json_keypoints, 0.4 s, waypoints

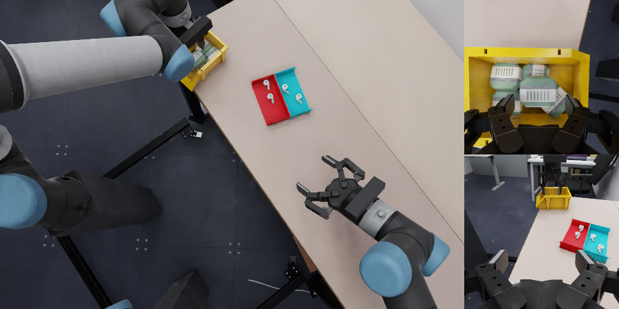R 608 -44 179, -21 86 -47, 97 24 -1, 85. L 538 437 65, 3 -17 -99, -97 -25 1, 66. Camera 398 -17 914, 9 15 -98, 85 -53 0
{"right": {"points": [633.6, -146.5, 234.8, 557.0, -56.1, 179.1, 658.7, -31.0, 178.4]}, "left": {"points": [533.9, 456.8, 183.3, 496.0, 425.9, 65.5, 579.7, 447.5, 64.6]}}

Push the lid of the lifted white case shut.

{"right": {"points": [633.3, -146.3, 234.0, 556.4, -55.9, 178.4, 658.3, -30.6, 177.8]}, "left": {"points": [522.5, 460.2, 255.3, 485.0, 429.4, 137.4, 568.8, 451.0, 136.8]}}
